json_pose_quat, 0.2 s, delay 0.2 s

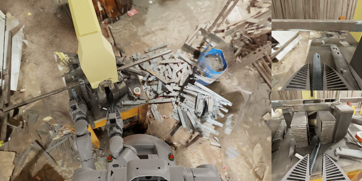R 411 180 31, 82 15 -56, 17 -98 0, 33. L 506 441 24, 80 35 -48, 41 -91 0, 33. Camera 28 34 1241, 39 0 -92, -2 -100 0
{"right": {"position": [0.411, 0.180, 0.031], "rotation": [0.043, -0.879, -0.076, -0.468], "gripper": 0.033}, "left": {"position": [0.506, 0.441, 0.024], "rotation": [0.105, -0.841, -0.179, -0.499], "gripper": 0.033}}

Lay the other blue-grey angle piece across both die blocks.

{"right": {"position": [0.414, 0.182, 0.021], "rotation": [0.045, -0.879, -0.077, -0.469], "gripper": 0.032}, "left": {"position": [0.501, 0.438, 0.011], "rotation": [0.103, -0.843, -0.178, -0.497]}}
